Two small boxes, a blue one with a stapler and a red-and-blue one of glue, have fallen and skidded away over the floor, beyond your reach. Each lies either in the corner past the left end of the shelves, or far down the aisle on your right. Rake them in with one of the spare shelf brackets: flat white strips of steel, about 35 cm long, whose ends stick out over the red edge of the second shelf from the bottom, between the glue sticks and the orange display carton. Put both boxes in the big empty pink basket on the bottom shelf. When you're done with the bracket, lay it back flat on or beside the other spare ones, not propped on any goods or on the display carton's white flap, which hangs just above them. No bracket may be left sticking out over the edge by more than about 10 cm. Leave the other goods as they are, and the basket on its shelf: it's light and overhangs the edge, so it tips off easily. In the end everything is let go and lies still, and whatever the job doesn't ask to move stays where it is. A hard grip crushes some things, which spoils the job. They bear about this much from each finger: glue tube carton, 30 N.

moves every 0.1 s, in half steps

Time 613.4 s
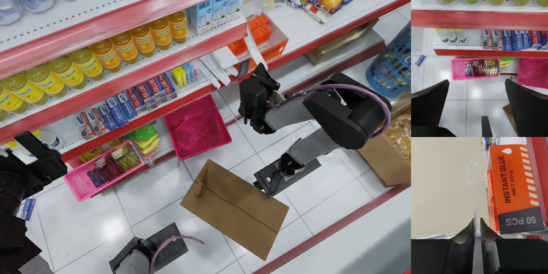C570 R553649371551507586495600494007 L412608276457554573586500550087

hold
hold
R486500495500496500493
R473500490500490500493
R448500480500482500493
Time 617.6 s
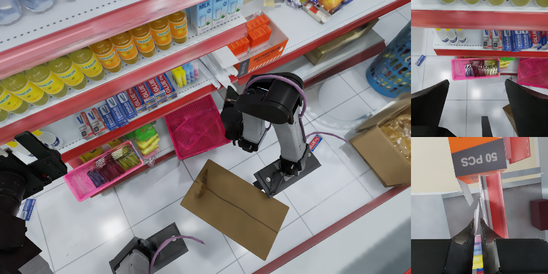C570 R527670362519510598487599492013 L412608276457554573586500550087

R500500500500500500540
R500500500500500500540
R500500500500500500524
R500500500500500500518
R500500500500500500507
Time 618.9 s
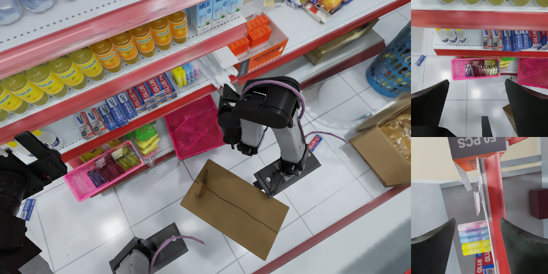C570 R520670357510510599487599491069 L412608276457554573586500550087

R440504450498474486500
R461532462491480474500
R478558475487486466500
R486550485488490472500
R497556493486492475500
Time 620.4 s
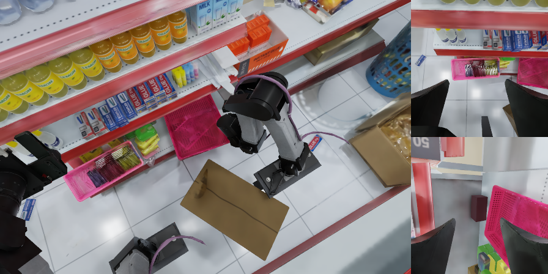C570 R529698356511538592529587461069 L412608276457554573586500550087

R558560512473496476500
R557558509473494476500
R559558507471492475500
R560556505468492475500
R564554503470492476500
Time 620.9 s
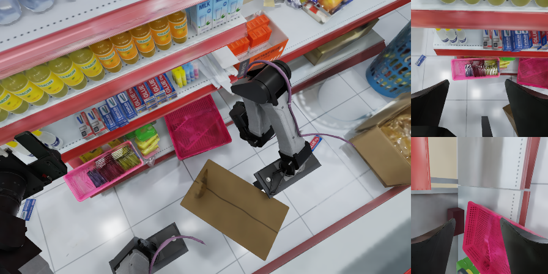C570 R544708360520551584537575445069 L412608276457554573586500550087

R562552502469490478500
R564554499469490478500
R562550499471488479500
R562548499472486480500
R560546501474486482500
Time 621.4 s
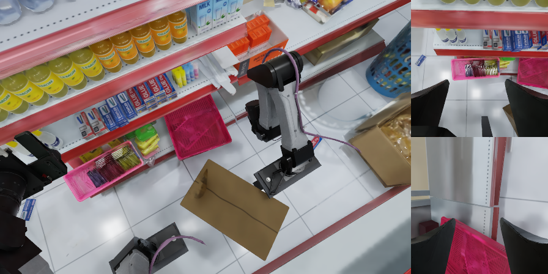C570 R561718360529563572544558432069 L412608276457554573586500550087

R560546501475486483500
R560544505477486484500
R559542510479484485500
R559540510479484485500
R561540507480482486500
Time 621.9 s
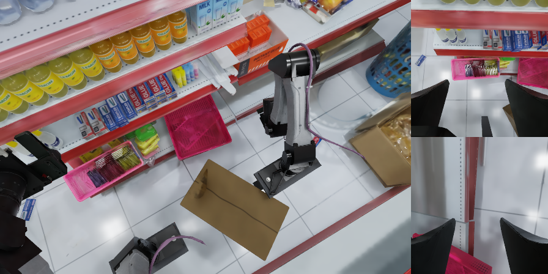C570 R577727360534571561548543424069 L412608276457554573586500550087

R561538507480482486500
R565540502480482486500
R565538505483482486500
R566540500483482486500
R566538497485482487500
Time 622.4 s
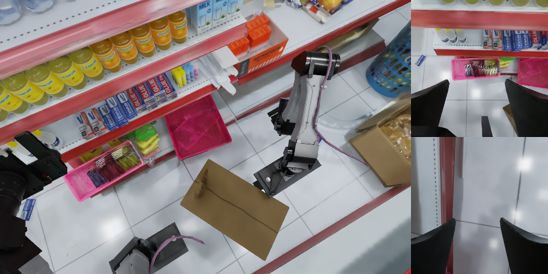C570 R593735358538575553552530420069 L412608276457554573586500550087

R567536498486480488500
R569534500486480488500
R569532500489480488500
R570532498489480488500
R569534492488480489500
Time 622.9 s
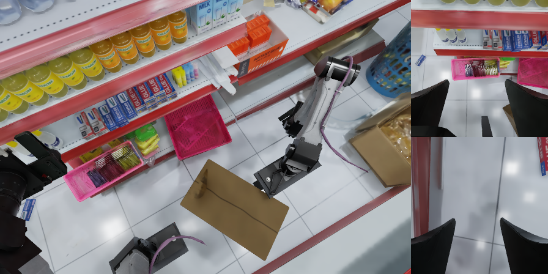C570 R609742355542577549556520420069 L412608276457554573586500550087

R570532491491480489500
R570534488493478490500
R568534487493478490500
R570532491494478488500
R570530491494476488500
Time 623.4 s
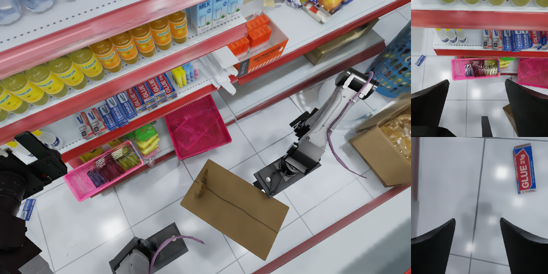C570 R626748350545576547561512421069 L412608276457554573586500550087

R568532487495478489500
R568536484495478489500
R566538486495478489500
R565538487495478489500
R567538488498478489500
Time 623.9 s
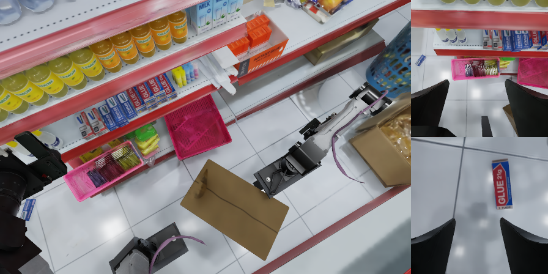C570 R641756344547575547565506424069 L412608276457554573586500550087

R560538491500478490500
R550536491499480492500
R538532498499480492500
R525520506499484494500
R520518507501486496500
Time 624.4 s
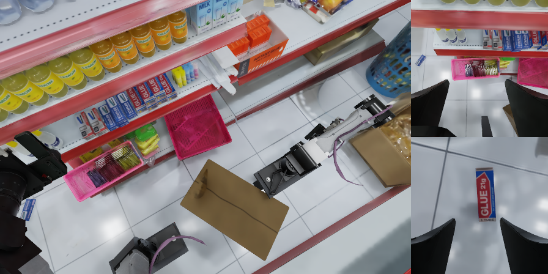C570 R650762341548573548570502428069 L412608276457554573586500550087

R520516507502488497500
R519518504502490497500
R517518504501490498500
R514516505501490498500
R515514506502490497500
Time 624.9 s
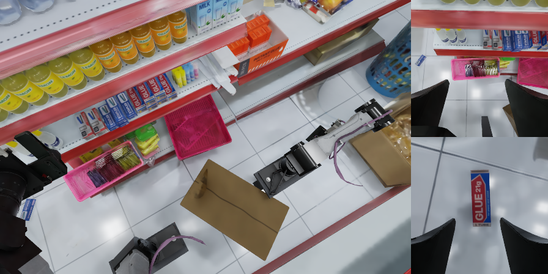C570 R653766340548573549571501430069 L412608276457554573586500550087

R515512506502492497500
R515514506501492498500
R511510508501492498500
R507504510501492498500
R503502510501492498500
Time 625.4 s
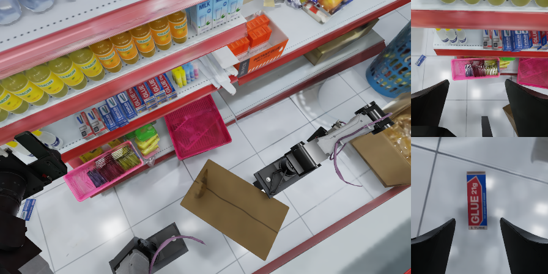C570 R655767339548572550572500431069 L412608276457554573586500550087

R503502510503494500500
R503502510503494500500
R503502510503494500500
R503502507
R501502506
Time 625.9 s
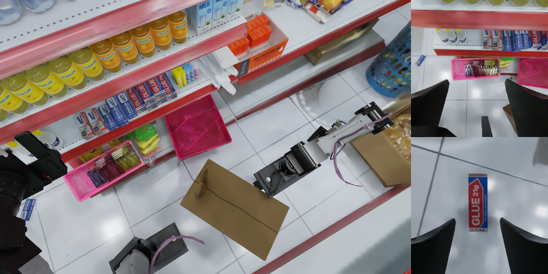C570 R655767341547572552574500432069 L412608276457554573586500550087

hold
hold
hold
hold
R505514503
R508526506
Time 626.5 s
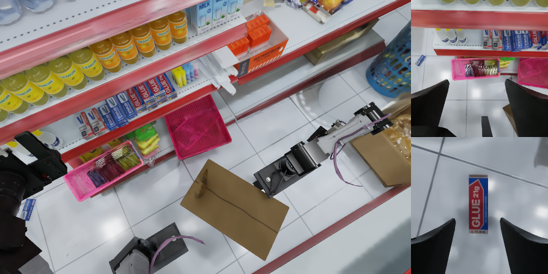C570 R656769341547571552574500433069 L412608276457554573586500550087

R507546505
R503552502
R499550502
R497538500
R502528501
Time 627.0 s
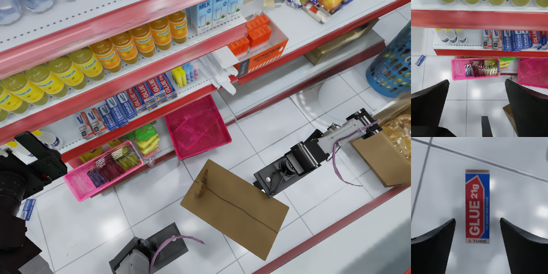C570 R656779341546572552574501433069 L412608276457554573586500550087

R503524502
R503520502
R500518500
R500516500
R502516501
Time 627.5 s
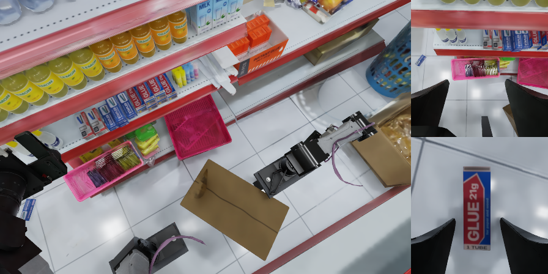C570 R656783341547572552574501433069 L412608276457554573586500550087

R502516501
R502510501
R500504500
hold
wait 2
R502500501500502500494
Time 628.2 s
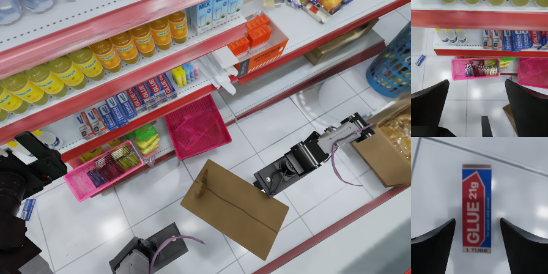C570 R656785341547572552574501433068 L412608276457554573586500550087

R502500501500502500494
R502500501500502500488
R502500501500502500488
R500500500500502500488
R500500500500502500488
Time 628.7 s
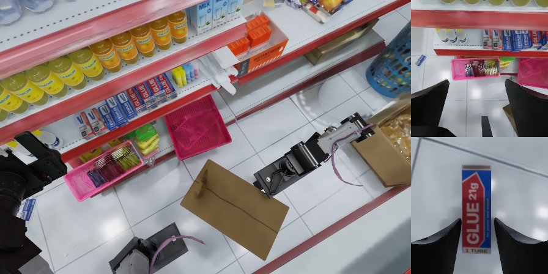C570 R656785341547572552574501433048 L412608276457554573586500550087

R500500500500502500488
R500500500500502500488
R500500500500502500488
R501500498498502499488
R501500498500502500494
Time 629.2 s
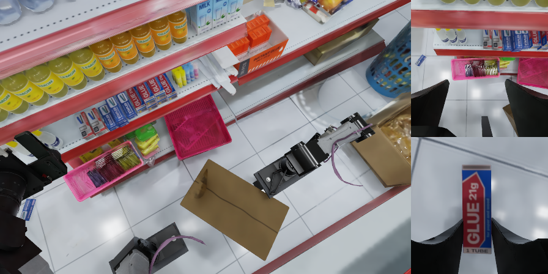C570 R656785341547572552574501433039 L412608276457554573586500550087

R501500498500502500494
R514472508502500497494
R530444516503500492504
R526412516502500494500
R535382520504498491500
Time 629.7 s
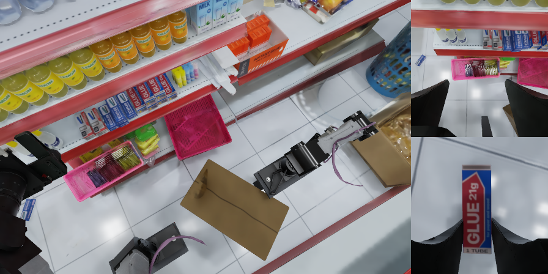C570 R654781340545573550573502432039 L412608276457554573586500550087

R526374528504494488500
R507382532503490490500
R469414527496484495500
R444436527493480495500
R437448527491478496500
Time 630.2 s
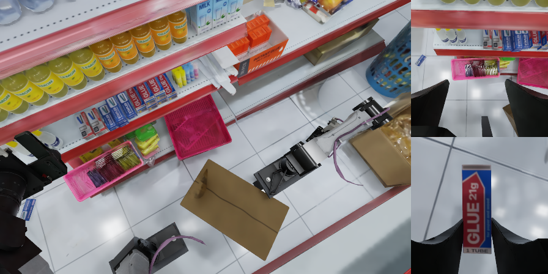C570 R647766343542574552577501436039 L412608276457554573586500550087

R436452525491476496500
R440452526492476494500
R468458524497482490500
R464460523494480491500
R455458522493478493500
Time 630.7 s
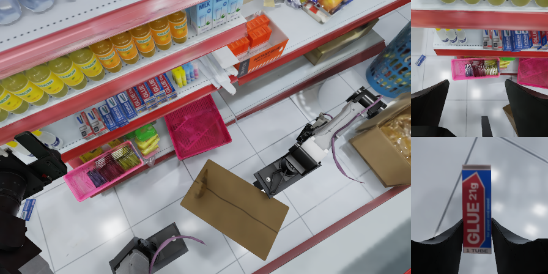C570 R633762344534579551584499445039 L412608276457554573586500550087

R444454527493474493500
R441452532496474492500
R439452531496474492500
R438454529496474492500
R436454528496474492500
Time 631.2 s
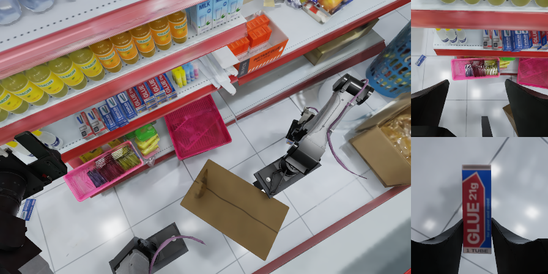C570 R616758346524582551592497462039 L412608276457554573586500550087

R434454527497476493500
R432454528499478494500
R431452525501478496500
R429452524501478496500
R431454522501478496500
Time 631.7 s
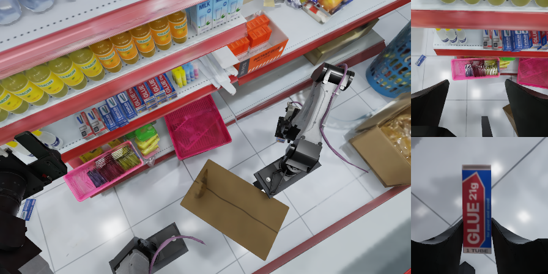C570 R599752348515585551598495479039 L412608276457554573586500550087

R429452521502478497500
R427452517504478498500
R425452516504478498500
R425452513506478499500
R425450513507478500500
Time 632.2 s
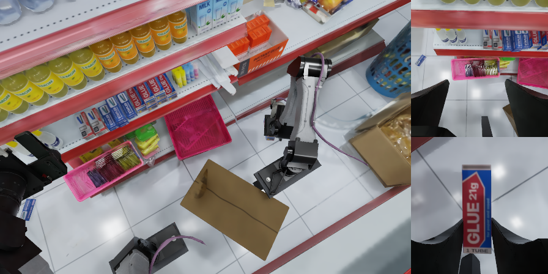C570 R584747349507585552600495496039 L412608276457554573586500550087

R425452509506478502500
R423452509507478500500
R421452508509478501500
R421452501509478501500
R422454496508478503500
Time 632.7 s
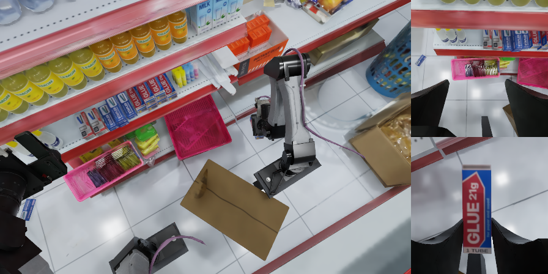C570 R566740348495584554599496516039 L412608276457554573586500550087

R421454498510478503500
R420454499512478504500
R420456495512478504500
R420456495513478506500
R420458495513478506500
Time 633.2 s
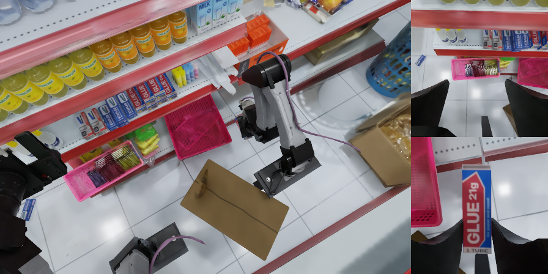C570 R548735346482581556594498534039 L412608276457554573586500550087

R417460496513478506500
R415464496515476506500
R416468497515478506500
R414474503516478509500
R408478513516480512500
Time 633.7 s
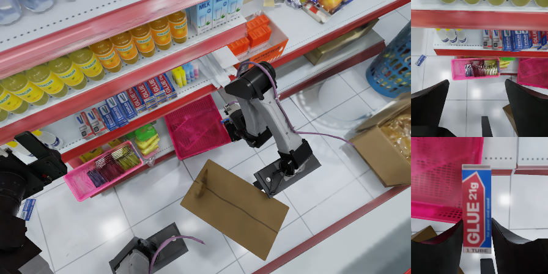C570 R532732342469577556587499550039 L412608276457554573586500550087

R401480518518480513500
R404492518516482512500
R410504517513486509500
R418516516510490507500
R431528522504502501500
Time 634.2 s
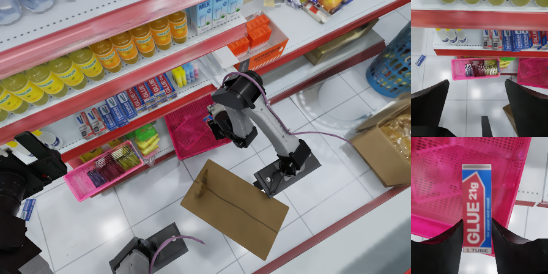C570 R514733346457569558581501559039 L412608276457554573586500550087

R438538529501512498500
R441536539501520498500
R462520529503518500500
R474520523503516500500
R483528520501514498500
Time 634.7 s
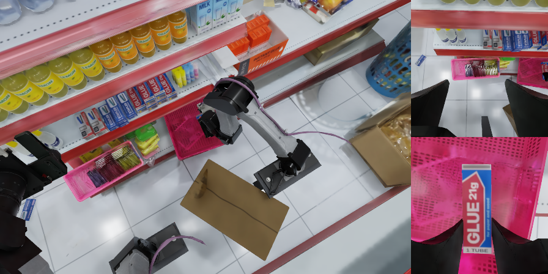C570 R504741352463571560586500551039 L412608276457554573586500550087

R483536517500512497500
R485530514500510497500
R488522511501508498500
R490516507
R494516505500502497500
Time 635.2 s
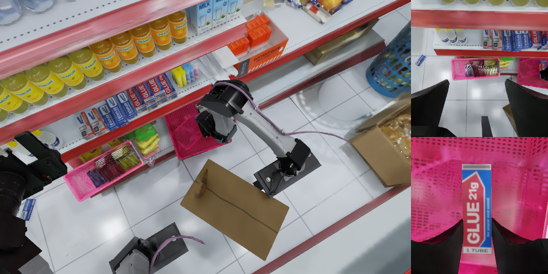C570 R502747354467572562589501546039 L412608276457554573586500550087

R496516502
R495514504
R495514504501502498500
R498512503
R498506503
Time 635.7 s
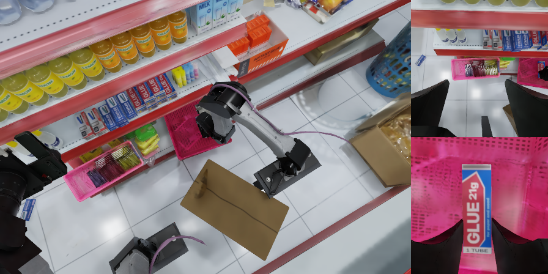C570 R502751355469573561589500545039 L412608276457554573586500550087

R498502503
R498498503
R498498503
R498498503
R498498503
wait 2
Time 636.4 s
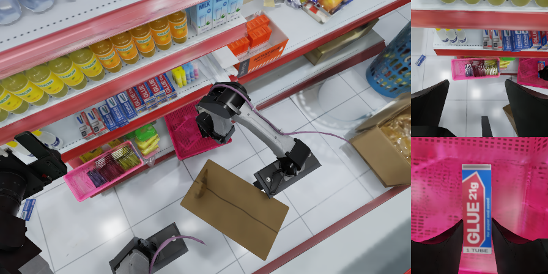C570 R502751355470573562590500544039 L412608276457554573586500550087

hold
hold
hold
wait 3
R499498502500498500523 L510506510499504504463
R500498500500498500523 L522512518499508509463
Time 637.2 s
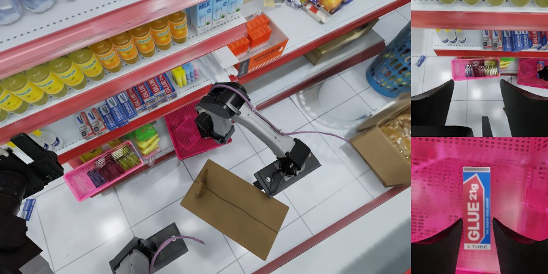C570 R501751355470573562589499545053 L413608277458553573587501549061

R496472499503496502515 L540524530497514518479
R491446499504496505500 L551534539495516524500
R488424499507494507500 L551538539494514525500
R493410495509488511500 L549540535493510527500
R509414484511482512500 L545542534492508529500
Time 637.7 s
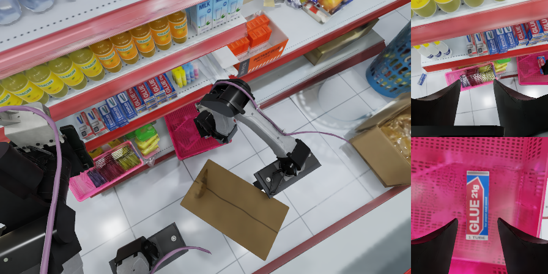C570 R502744354467570563588499547061 L425613287464548580593513534050

R527428468507478507500 L543540533494508530500
R547442462502478501500 L540540530494508533500
R553446464499480502500 L542540530493508534500
R554446469500482503500 L542540530493508534500
R565454480497494500500 L542538530495508535500
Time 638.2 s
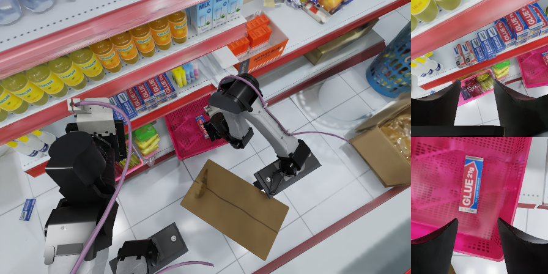C570 R512733347460568561582498557061 L439620297468541585593530521050

R574462489492504497500 L542544530493506534500
R571466496494510498500 L539546528493506534500
R572468502494516501500 L541546529493506534500
R575472504493518500500 L544544528492506536500
R577472505493520500500 L543544526493506534500
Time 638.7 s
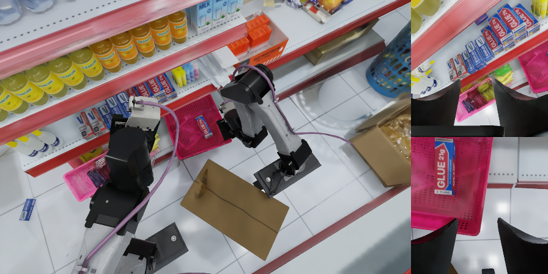C570 R530729346470573562588495548061 L453628306470534589587549510050

R574470513493522503500 L544544524495506535500
R578474514493522503500 L547544523493506537500
R580476515492522501500 L552548524492508539500
R578474518493520503500 L553550525492508539500
R574470523495520504500 L553548525494508540500
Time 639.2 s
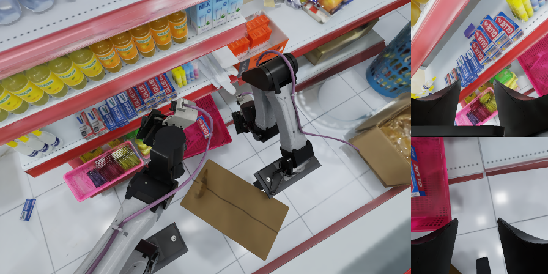C570 R548725351485576563595494530061 L467635314474527592577564503050

R570470525497520505500 L553548523494508540500
R570470525497518505500 L554550521494506540500
R570470525498518506500 L555550519494508540500
R570468525500518507500 L555548519494508540500
R570468522500516507500 L557546520496508541500
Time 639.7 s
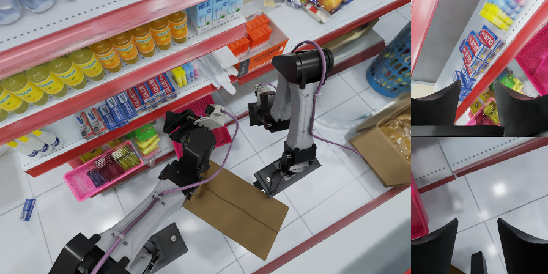C570 R563722356496578562599494513061 L480642321477522595564577497050

R569468527501516508500 L560544523497508539500
R566466532504516508500 L560538525498508540500
R566464539507516507500 L565530529501510537500
R568462543509516509500 L569526531503510537500
R570462542510516507500 L569528531503510537500
